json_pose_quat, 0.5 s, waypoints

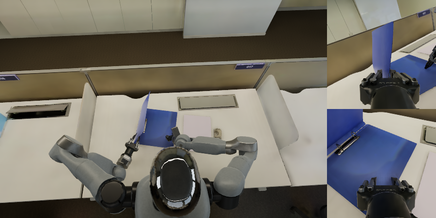R 480 -38 13, 55 21 -81, 36 -93 0, 44. L 440 184 124, 91 -36 -20, -41 -85 -33, 23. Camera -108 33 1344, 52 -2 -85, -5 -100 0
{"right": {"position": [0.480, -0.038, 0.013], "rotation": [0.056, -0.935, -0.175, -0.304], "gripper": 0.044}, "left": {"position": [0.440, 0.184, 0.124], "rotation": [0.012, 0.725, -0.274, 0.632], "gripper": 0.023}}

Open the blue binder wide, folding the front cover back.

{"right": {"position": [0.475, -0.041, 0.006], "rotation": [0.053, -0.937, -0.176, -0.296]}, "left": {"position": [0.444, 0.226, 0.121], "rotation": [0.106, 0.797, -0.130, 0.580], "gripper": 0.022}}
